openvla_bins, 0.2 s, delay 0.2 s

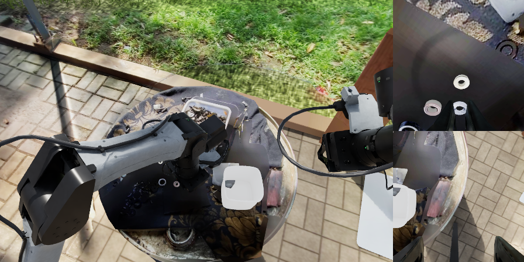R 277 43 498, -2 17 99, 100 -8 3, 59. L -24 144 701, -2 57 82, 63 64 -44, 12. Camera 696, 0 -56 -83

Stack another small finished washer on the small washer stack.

128 128 128 128 128 128 156 130 129 130 128 128 128 12
